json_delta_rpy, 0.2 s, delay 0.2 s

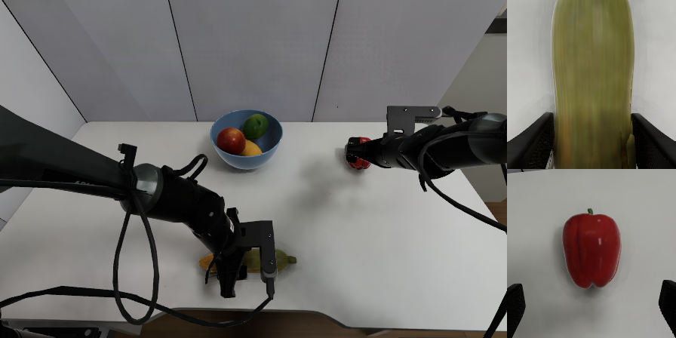R 408 -293 112, 70 -10 -71, -13 -99 1, 99. L 174 16 23, 0 -24 -97, -100 -3 0, 54. Camera -1 -20 523, 65 3 -76, 2 -100 -2

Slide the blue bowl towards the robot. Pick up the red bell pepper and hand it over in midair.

{"right": {"grip": 1.00}, "left": {"rotation": {"roll": 0.2, "pitch": 0.1, "yaw": 0.0}, "grip": 0.80}}
